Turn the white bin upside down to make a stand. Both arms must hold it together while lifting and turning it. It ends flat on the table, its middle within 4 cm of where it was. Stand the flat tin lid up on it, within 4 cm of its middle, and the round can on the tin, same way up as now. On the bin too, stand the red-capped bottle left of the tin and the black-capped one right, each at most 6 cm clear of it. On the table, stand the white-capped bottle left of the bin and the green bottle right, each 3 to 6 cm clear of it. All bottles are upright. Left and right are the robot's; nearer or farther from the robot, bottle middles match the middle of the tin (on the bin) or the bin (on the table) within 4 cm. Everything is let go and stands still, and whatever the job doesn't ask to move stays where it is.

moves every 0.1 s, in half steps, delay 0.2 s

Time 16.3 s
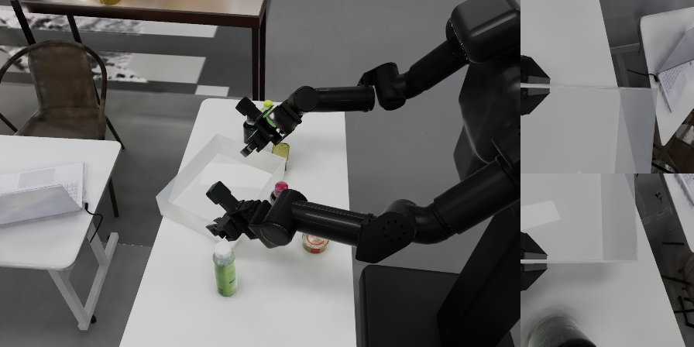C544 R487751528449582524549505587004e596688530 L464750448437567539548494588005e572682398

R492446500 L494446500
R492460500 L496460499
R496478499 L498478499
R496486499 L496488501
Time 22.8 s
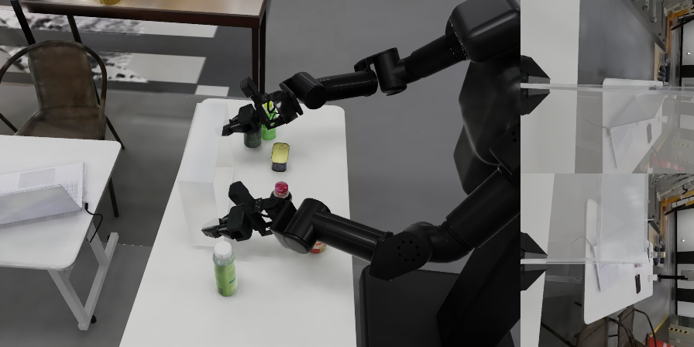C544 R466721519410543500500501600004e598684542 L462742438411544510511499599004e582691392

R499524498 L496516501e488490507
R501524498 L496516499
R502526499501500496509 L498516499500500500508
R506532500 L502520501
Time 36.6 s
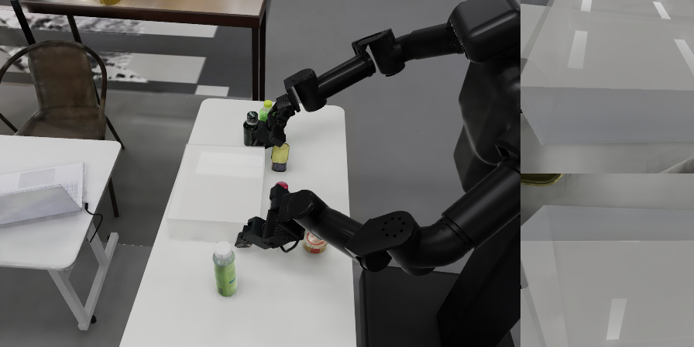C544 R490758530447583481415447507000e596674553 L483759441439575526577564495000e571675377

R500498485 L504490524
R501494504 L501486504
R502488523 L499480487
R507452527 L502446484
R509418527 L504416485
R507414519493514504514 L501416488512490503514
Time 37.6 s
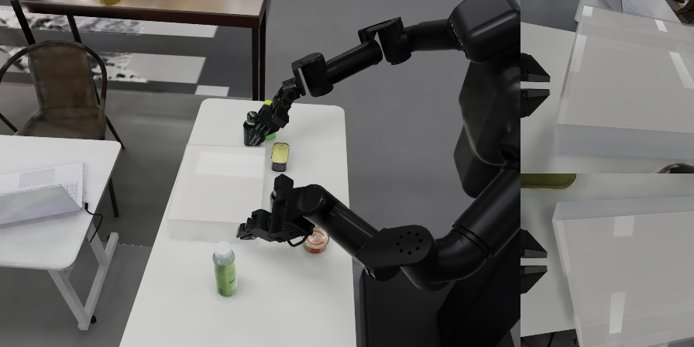C544 R493742533444580479417447520010e604669563 L486744438437571531576565507008e574671365

R537470510480532505512 L503490466530474504509
R545484510481532503517 L507492467531476502513
R548492507481532503512 L508490465529476502509
R549504503481532503517e553524504 L510486465529474502513
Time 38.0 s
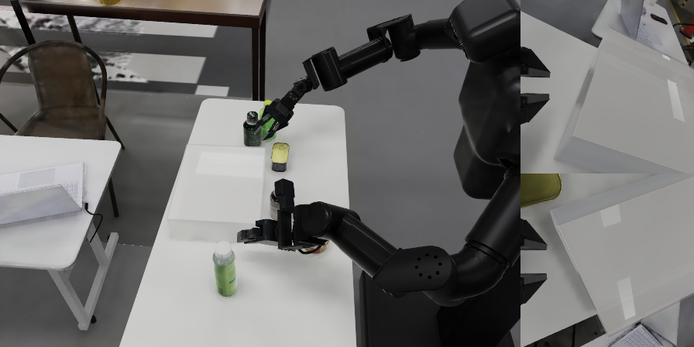C544 R500736534437575481427450546027e613670568 L488742432430563533571562534020e581675358

R549508503481532501512e554530499 L509484467531474502509e548522476
R551518498479534500517 L511482468530476504513e550522479
R547518495479534502512 L514484466530474504509
R545524494479532502517 L514484466529474502513
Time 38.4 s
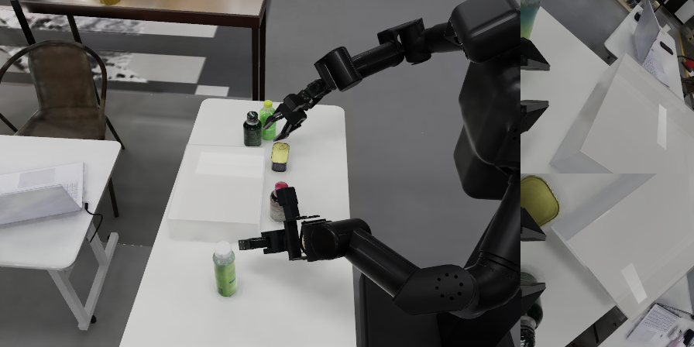C544 R508736534432572486441457569046e623674569 L490739425423555532562553558034e590679353

R543526495479532502512 L513482468529476502509
R541532495479532502517 L511478470530476504513
R539534494479532502512 L511480468530476504509
R535538493477532502517 L507482467528474504512
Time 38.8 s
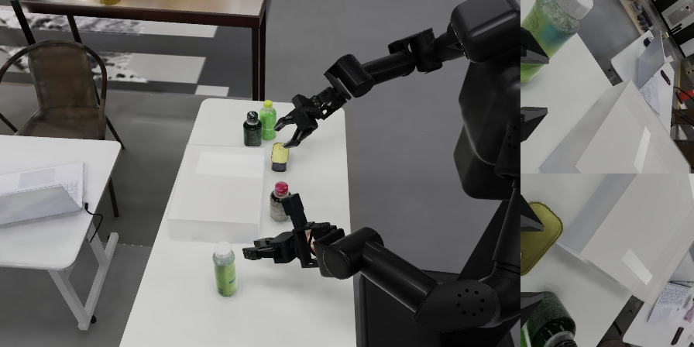C544 R516740532427568492461468586065e632681566 L493737420417548528549540578048e598682350

R531540494477532502512 L504480464528474504508
R528542495479534502517 L497480466528476504513
R524542496479532500512 L492482469528476504509
R516528496487520501508 L491488479518484503506
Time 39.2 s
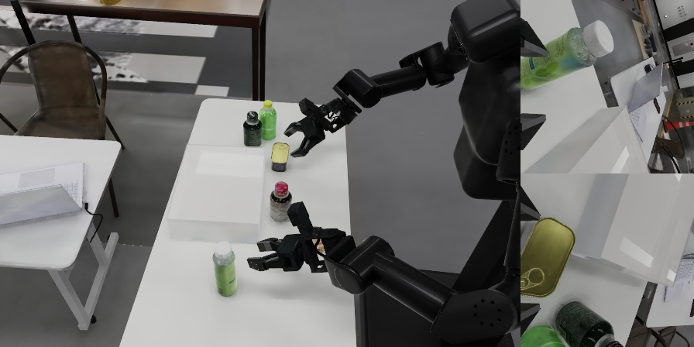C544 R522747530424565498483482597084e641689559 L495734413411541522533523592062e605684348

R510522501489518501512 L488492482514488502509
R508520502489518501510 L482488483516486502508
R512524501489518501508 L482488483515486504506
R508518502491514502500 L485488486512488503500
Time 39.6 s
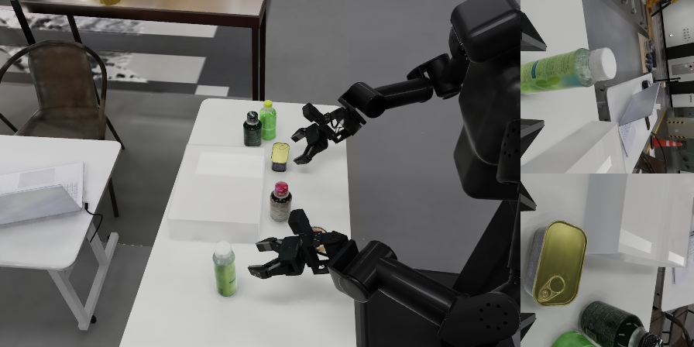C544 R525752529424565503498493600098e646694551 L494732409409537517522510597073e608686349

R505512504496508501500 L491492489506492502500
R498506508498506499500 L486492492506496502500
R493506509498506499500 L481494493506496502500
R490508507498506501500 L479494492505494504500
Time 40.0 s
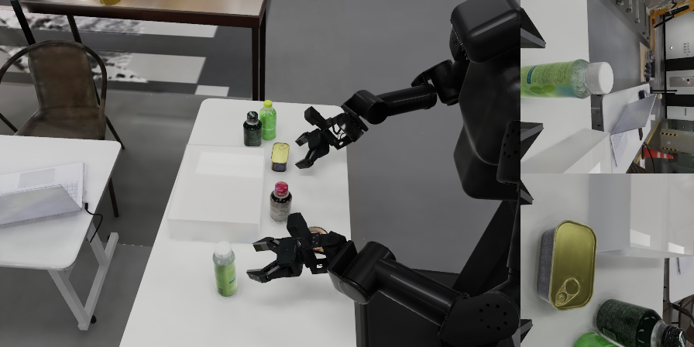C544 R527756528424565505505498600103e648697547 L492732408408536514516504599076e609688351

R488508507498508501500 L477492494505494504500
R492506506 L483492495
R495500505 L487488496
R496498507 L490488497
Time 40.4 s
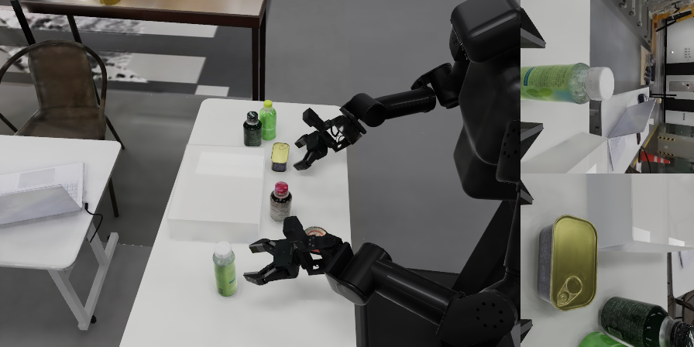C544 R526758528424565507509500600103e647698545 L490733407407535512513501599076e608689353

R496496507 L493490496
R496496507 L493490496
R498496508 L493490496
R498498508 L493490496
R498498508 L493490496
R498496508 L494492498
R498498508 L496496499
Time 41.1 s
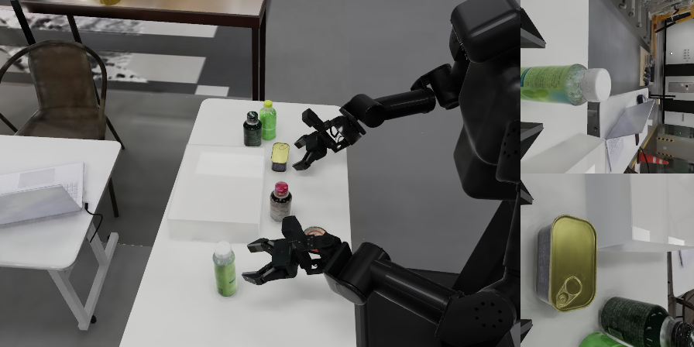C544 R525758528424565507510501599103e647698544 L489732407407535512513500599076e608689353

R498498508
R498498508
R498496508
R498496508
R498498506
R498498506
R498498506
R498498506
R498498506
R498498506
R499498504
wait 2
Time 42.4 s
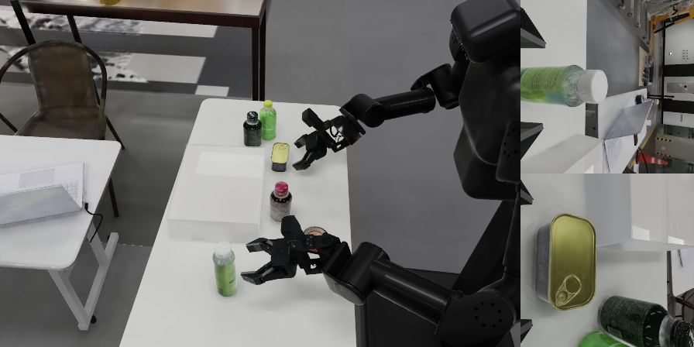C544 R525758529424565508510500599103e646698544 L488732406407534512513500599076e607689353

hold
R477504502 L476510504
R453508504 L451518505
R442508500 L442520509
R444508501 L445518510
R456506500 L456516508
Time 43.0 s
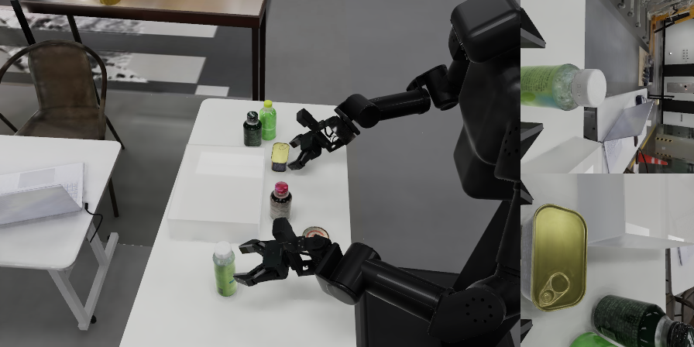C544 R520759530424565508511500599103e642699543 L482734407407534512513500599076e604690357

R465504499 L465512507
R478502498499500502460 L480508505500500500460
R487502496499500502460 L490504506500500500460
R495502495498500499460 L499504504500500500460
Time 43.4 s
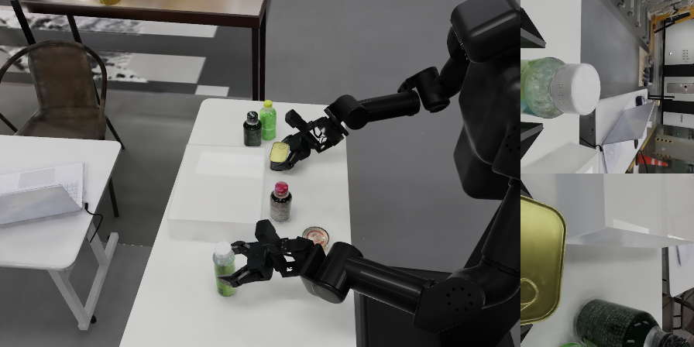C544 R512761531424565508511500599102e634700542 L474737408407534512512500599071e598692363

R500500494498500499460 L501504502500500500460
R502500494498500499460 L502504501501500498460
R502500494 L502502501501500498460
R502486494 L504496501501500498460
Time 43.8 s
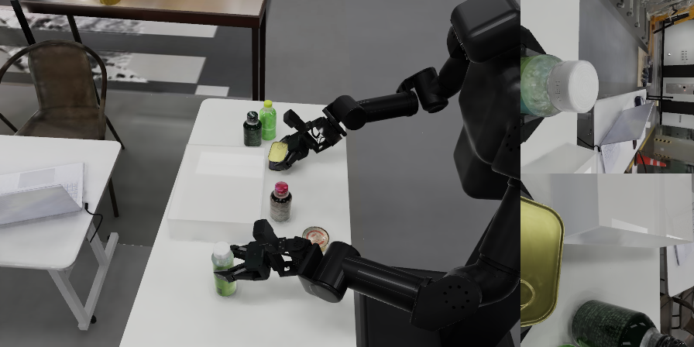C544 R511761531424564509511500599101e633700541 L473737408407534511512500599049e597692364

R500472494 L503488503
R497446497 L502474501
R498430501 L498460499
R496428501 L496454499
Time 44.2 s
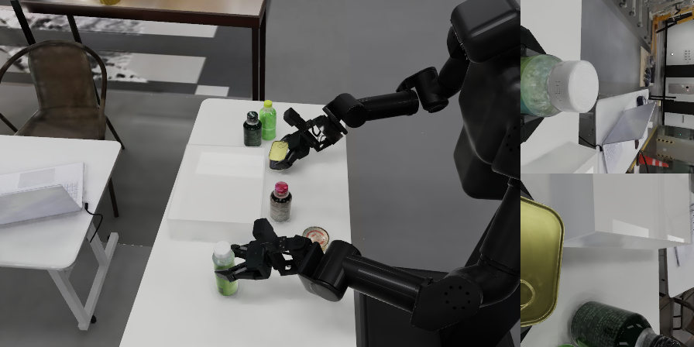C544 R511757530425565508511500599101e634699542 L474736409407535512512499599049e597691364

R498436501 L496456499
R498452499 L496464499
R496464501 L496472499
R496482499 L498482501
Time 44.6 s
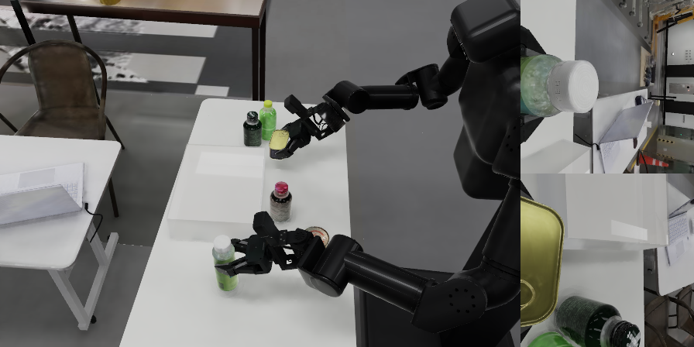C544 R511746530424565508511500599101e634698544 L474730408407536512512499599049e597690361

R496490499 L496488499
R498494499 L496490499
R499494498 L496490499
R498496499 L496490499
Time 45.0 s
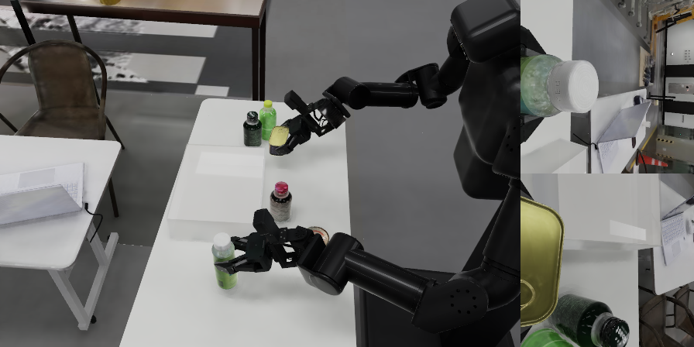C544 R511743530424565508511500599101e634698545 L474729409407535512512499599049e597689360

L496490499
L496490499
L498492499
L498494499
hold
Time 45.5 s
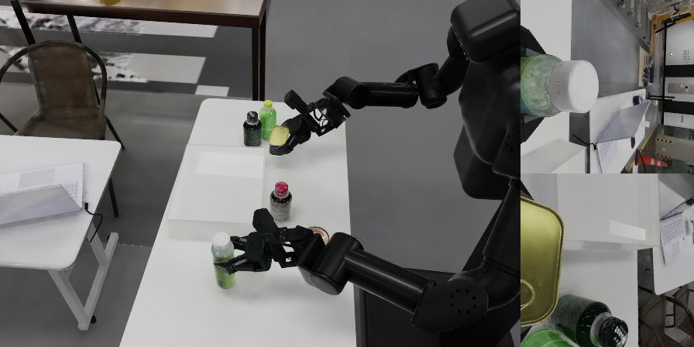C544 R511742530424565508511500599101e634698545 L473728408407535512512499599049e597689360

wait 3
R497474482500498500490 L495494509
R495450465500496500490 L491490518
R490446462 L490490522
R473464457499496502490 L486500527
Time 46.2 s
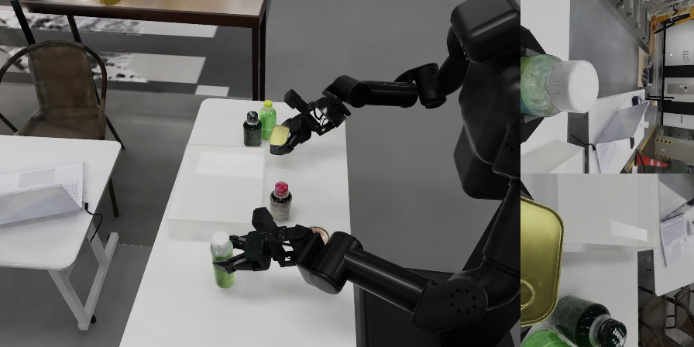C544 R511740528425565508510500599101e632698544 L473727409407535511512499599049e597689361

R458480449500494500490 L485508533
R450482442499494502490 L483508539
R447488446499494502490 L483508537
R445494445 L482508536
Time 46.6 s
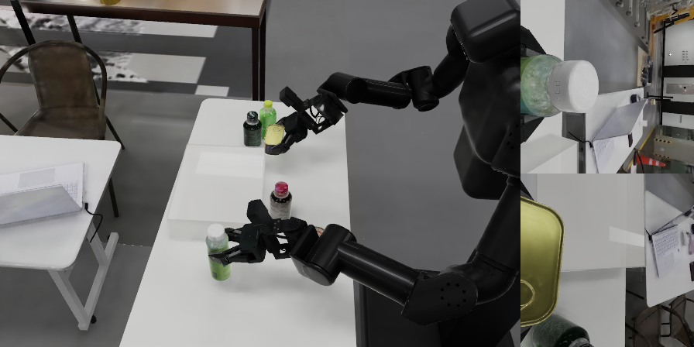C544 R505733520424565505507500600101e626698541 L469726414407534511512499599049e593690365

R444496447500494500490 L483508537
R442494446500494500490 L484506535
R440494448500494500490 L485506533
R440492446 L485506531
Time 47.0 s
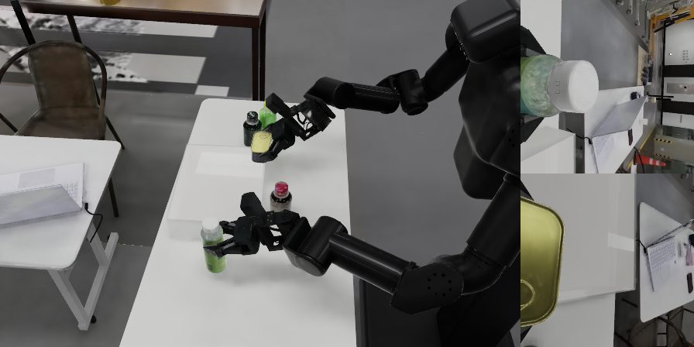C544 R495733510424565502503500600101e615697535 L466727420407535511512499599049e590691371

R442492446499496502490 L488512528
R443492445499494502490e439470479 L492518521
R443490445500494500490e438464483 L495522519
R441488450502494501490 L498522514
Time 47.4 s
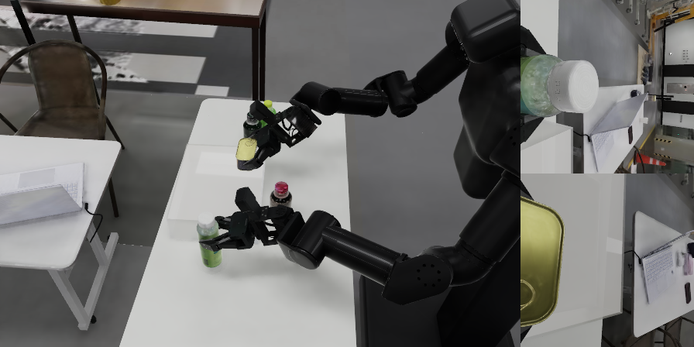C544 R485732502424565500501501600101e605695529 L463728424407534511512499599049e587691376

R440486446501494502490 L499522510
R455490454 L500520506
R470512467 L502520507
R477534477500498500490e474478489 L502520507
